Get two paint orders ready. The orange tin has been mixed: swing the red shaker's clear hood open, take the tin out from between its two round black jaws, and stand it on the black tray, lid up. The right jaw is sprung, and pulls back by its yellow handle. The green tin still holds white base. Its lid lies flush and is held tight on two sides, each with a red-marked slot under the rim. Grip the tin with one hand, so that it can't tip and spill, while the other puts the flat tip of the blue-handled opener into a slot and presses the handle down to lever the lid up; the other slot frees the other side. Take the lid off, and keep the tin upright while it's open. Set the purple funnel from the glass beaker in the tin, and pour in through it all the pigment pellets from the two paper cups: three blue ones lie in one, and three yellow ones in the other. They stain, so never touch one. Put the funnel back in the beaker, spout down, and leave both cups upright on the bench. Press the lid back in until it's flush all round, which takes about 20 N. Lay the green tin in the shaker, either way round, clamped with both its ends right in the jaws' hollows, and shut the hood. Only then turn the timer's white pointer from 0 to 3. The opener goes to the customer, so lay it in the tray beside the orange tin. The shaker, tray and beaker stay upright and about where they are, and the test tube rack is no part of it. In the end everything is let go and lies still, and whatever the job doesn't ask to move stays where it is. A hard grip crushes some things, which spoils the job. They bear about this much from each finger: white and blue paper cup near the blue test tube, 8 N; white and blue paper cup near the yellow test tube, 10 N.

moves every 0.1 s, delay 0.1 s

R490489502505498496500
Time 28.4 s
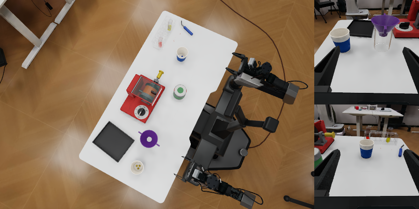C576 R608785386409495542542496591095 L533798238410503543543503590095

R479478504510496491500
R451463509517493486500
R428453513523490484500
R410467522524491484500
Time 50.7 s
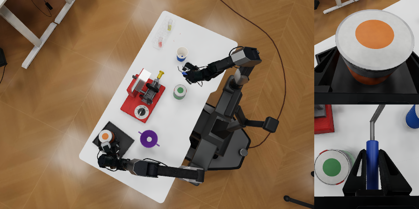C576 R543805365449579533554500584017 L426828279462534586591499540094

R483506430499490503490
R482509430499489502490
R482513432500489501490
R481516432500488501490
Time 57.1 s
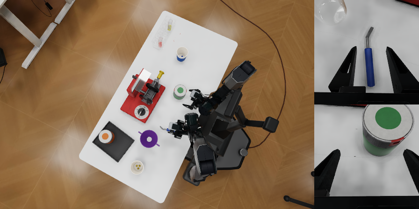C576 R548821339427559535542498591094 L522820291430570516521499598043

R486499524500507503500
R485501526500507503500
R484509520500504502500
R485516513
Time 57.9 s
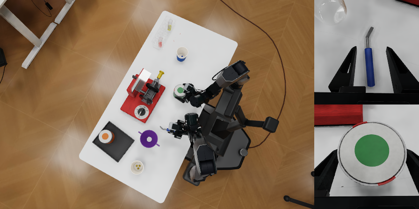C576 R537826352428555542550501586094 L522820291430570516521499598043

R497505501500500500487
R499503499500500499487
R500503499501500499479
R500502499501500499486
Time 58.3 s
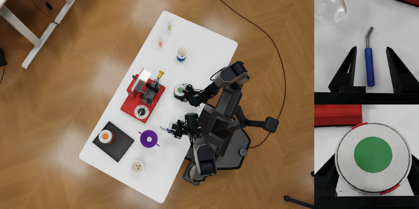C576 R536827352428556542550501586080 L522820291430570516521499598043

R500502498500492499489
R500502497500484499489
R501501498499473500489
R502500499500465500490
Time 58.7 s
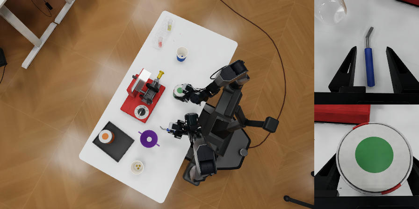C576 R535827350420556524529500596080 L522820291430570516521499598043

R503500502500463500490 L502512499499496500500
R503499504500464500490 L504524498498493499500
R503499505500464500490 L503533498496494498500
R502500505500464500490 L500534498496495499500
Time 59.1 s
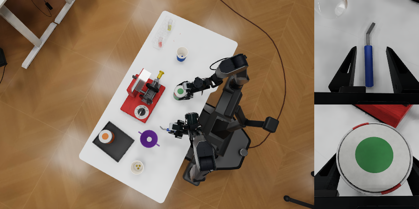C576 R536827347419556482478500598080 L523825291430571512515498599043

R501500505499464500490 L496529499498496499500
R500500505500464500490 L493525499
R498500505500464500490 L493517499
R497500504499464499490 L494513497
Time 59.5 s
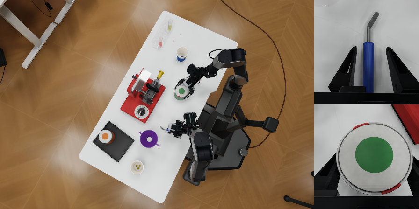C576 R539826346446555436423499564080 L521836292430571508512500599043

R496501505499467499490 L497507498499500500460
R497501504500468499490 L498504498499499500460
R496502503500476499490 L498502498499499500471
R496503503500483498490 L498502499499499500484
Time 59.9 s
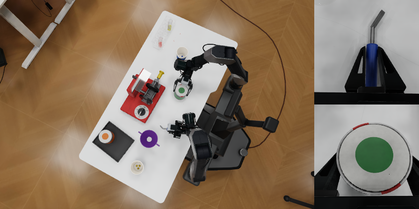C576 R540826346479555419403499525080 L521837291430571508512500599017

R496503503500493498490 L498502499499499500484
R496503503 L499502499499499500484
R498502502 L499502498
R499503502 L499502498
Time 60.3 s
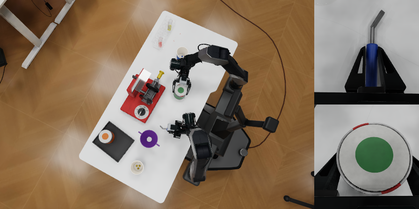C576 R540827347485555418402501519080 L521837291430571508511500599017

R499503502
R499502501
R499502501
R499502501
R499502501
R499502501
R499502501 L500492499
R499502501 L500483499
R500502501 L505472506502505494490
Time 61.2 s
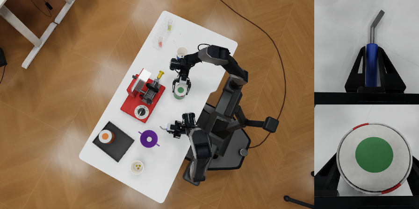C576 R540827347485555418402501519080 L521836289430572504511505599017

R500502501 L509463515505509489490
R500502501 L518465525506517479490
L526473533506524471490
L528475535507525468490
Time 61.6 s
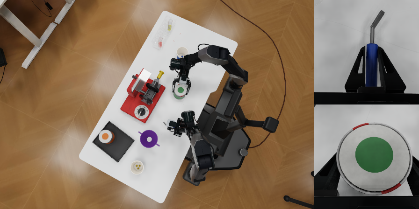C576 R540827347484555418402501519080 L529827298460589521535494594017

L527476534507525468490
L526476534506525468490
L526479534505525468490
L522482533504522472490
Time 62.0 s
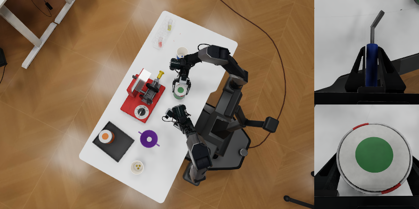C576 R540827347484555418402501519080 L541820309510594532556468577017

L518484531503519475490
L508489527502511485490
L499494525501504495490
L497495522
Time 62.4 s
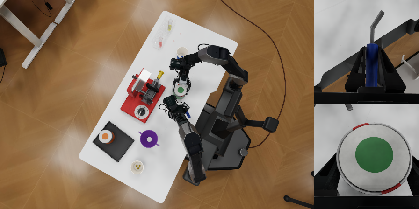C576 R540827347484555418402501519080 L547816321543586528558449563017

L498494523
L500495514
L503496506
L504496501
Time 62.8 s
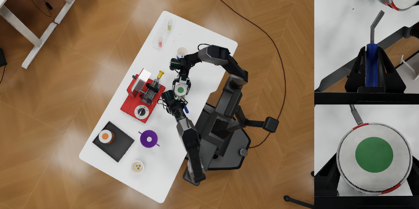C576 R540827347484555418402501519080 L545815326543585529558449563017

L504495502
L504495502
L504495501
L502497501
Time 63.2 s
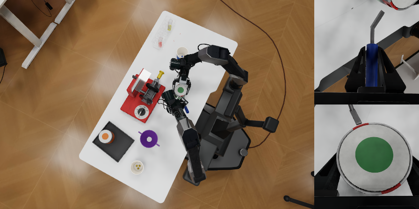C576 R540827347484555418402501519080 L546815326544585529559449563017

L501497500
hold
hold
hold
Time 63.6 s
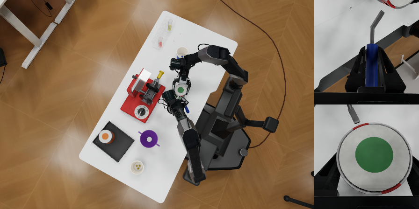C576 R540827347484555418402501519080 L546814326543585529559449562017

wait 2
L499500503
L498499505501500499490
L498500507
L498502507
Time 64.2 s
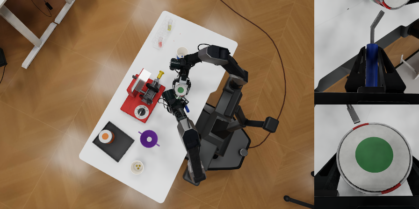C576 R540827347484555418402501519080 L546813328544584530559447561017

L497502507
L498502507
L498502508
L498502509
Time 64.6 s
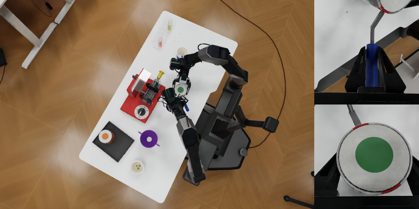C576 R539827347484555418402500519080 L545813329544585529558448562017

L497502510
L498501507
L498500506
L499500502
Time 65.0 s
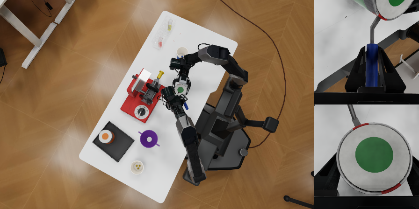C576 R539827347484555418402500519080 L545814331544585529559448562017

R500502499
R500502499
hold
R500501499
R500501499
R500502499 L500502501504500501490
R500502499 L500503500508500501490
R500502499 L501504496512501502490
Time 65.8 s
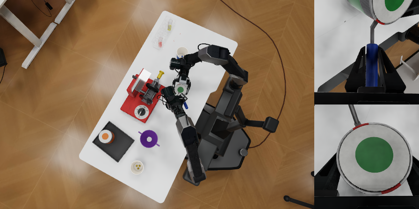C576 R539827347484555418402500519080 L544815333543584533559446560017

R500502499 L501505494516500503490
R500502499 L502506495519500503490
L501507495519500503490
R500502499 L501508495518500503490
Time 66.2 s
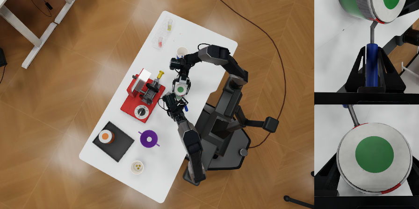C576 R539827347484554418402500519080 L545817332540576551562437546017

R500502499 L501508496518500503490
R500501499 L500509497519500504490
R500501499 L500509497519500504490
R501502498 L501507497513500502490
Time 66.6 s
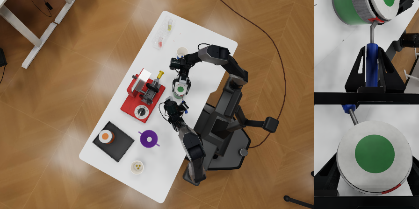C576 R539827347484555418402500519080 L545820332536562570566430528017

R501502498 L501506496507500501490
R500502498 L501503495499500499490
R500501498 L501500495493500498490
R500501498 L501498494489500497490
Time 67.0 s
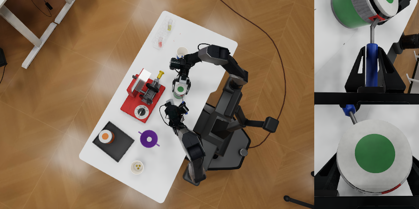C576 R539827347484555418402500519080 L545821331535557574567429523017

R500502498 L501496494487500497490
R500501498 L501496490486501497490
R500501498 L502497486485501498490
R500501498 L492498476484509499490
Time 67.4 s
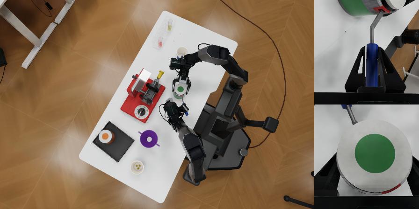C576 R539827347484555418402500519080 L546820326540570560563432537017

R500502498 L481497469485517500490
R500502498 L471497469485516499490
R500501498 L470499470485516498490
R500501498 L477500479489512499490
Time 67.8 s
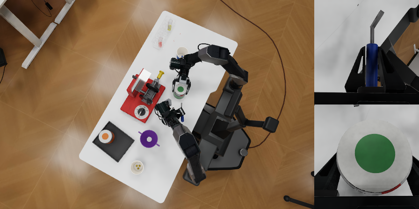C576 R539827347484555418402500519080 L539818314552579533574439529017

R500502498 L483502487492506499490
R500502498 L492501493496502499490
R500501498 L495501496
R500501498 L498502497
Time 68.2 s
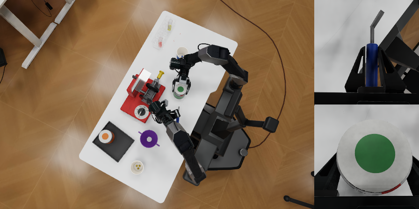C576 R539827347484555418402500519080 L536818312554580525575440529017

R500501498 L498502497
R500502498 L499502497
R500502498 L499501498
R500501498 L499501498
R500501498 L499501498
R500502498
R500502498
R500501498
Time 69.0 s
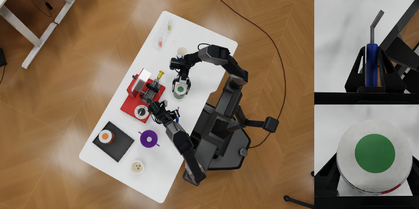C576 R539827347484555418402500519080 L535818311554580525575440529017

R500501498
R499501499500507500490
R499502500501516500490
R502502500501520500490
R505502500501520500490
R505502500501520500490
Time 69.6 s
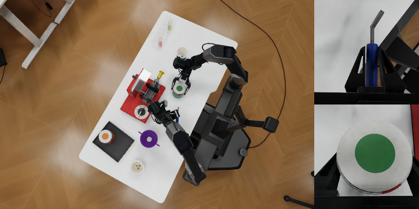C576 R536827350461554425411500546080 L535818311554580525575440530017

R506502499501520499490
R505502498501528499490
R505503498500537499490
R508502495500539499490
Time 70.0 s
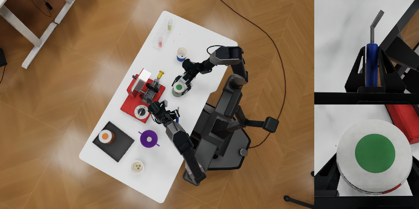C576 R534826353432554451441499581080 L535818311554580525575440529017

R510502493500538499490
R510503492499537498490
R509503491499537498490
R508503491500537498490
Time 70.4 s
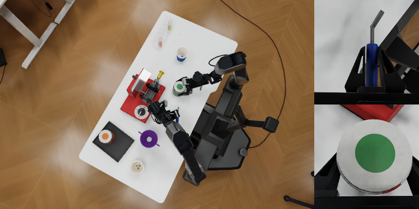C576 R535826355416554500500500600080 L535818311554580525575440529017

R507503489499536498490
R506503489499536498490
R505503489499536498490
R503503489499527497490
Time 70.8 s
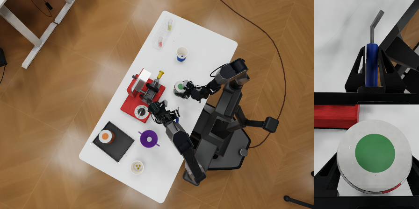C576 R536826357426553541549501587080 L535818311554580525575440529017

R503503490499522497490
R503504490499519497490
R503504491499517497490
R502505491498515498490
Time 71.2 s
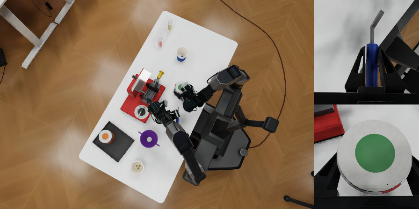C576 R537826357445553564576500565080 L535818311554580525575440529017

R502507491498513498490
R501507491497506498516
R501507492497501498516
R502502495498500499511
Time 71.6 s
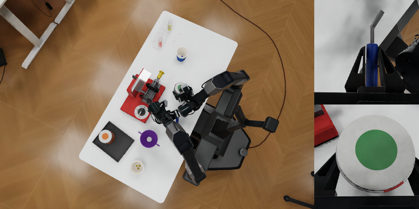C576 R538829356456554572585498553093 L535818311554580525575440529017

R502498495
R503490494
R503484494
R502471492
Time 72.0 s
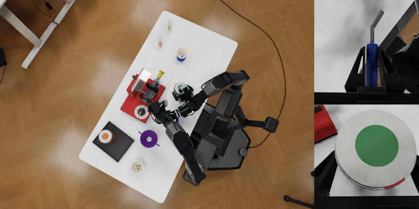C576 R538827356457555572585497553094 L535818311554580525575440529017

R502462491
R503467491497484501500
R503477493497469501500
R508484499496469503500
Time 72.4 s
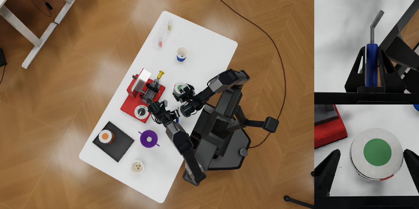C576 R537818353448555565576496565094 L535818311554580525575440529017

R509490501497472502500
R508494502497474502500
R507496503497476501500
R506497505498467501500
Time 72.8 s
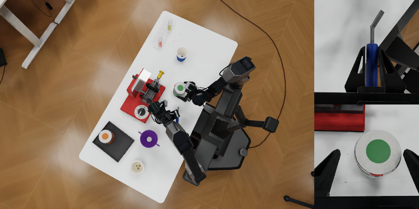C576 R539815350424556533538498592094 L535818311554580525575440529017

R504496505498456501500
R504496510497454502500
R503496512497455501500
R501497513498456500500
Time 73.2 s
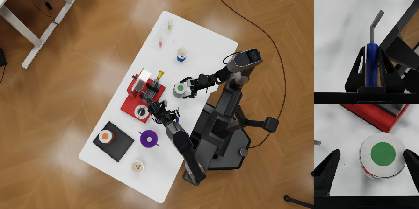C576 R541815349421556474468499595094 L535818311554580525575440529017

R499497513498456500500
R495497512498456500500
R494499511498456498500
R493503508498459497500
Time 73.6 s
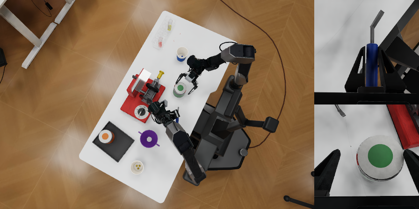C576 R542815351448556435421497561094 L535818311554580525575440529017

R495506504498457498500
R496512503497466498500
R497516502496473498500
R497512501496486497500
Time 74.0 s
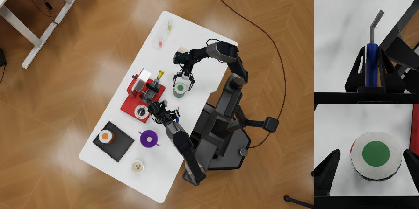C576 R541819353484557419402496517094 L535818311554580525575440529017

R497505501497498496500
R500494499
R500493499
R500494499
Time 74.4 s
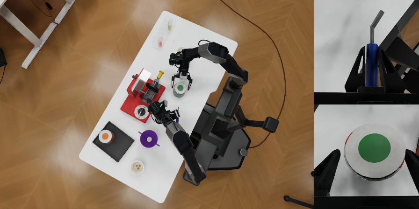C576 R540822353488556418401500515094 L535818311554580525575440529017

R500494499
R500495499
R501497499
hold
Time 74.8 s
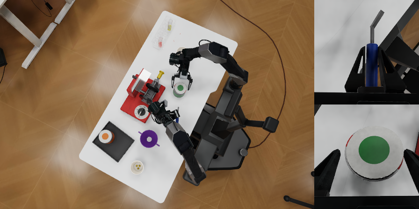C576 R540821353487555418401500515094 L535818311554580525575440529017

hold
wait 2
R499509500 L506499505499493500490
R497517500 L513499509498485499490
R498520497 L526495518498475499490
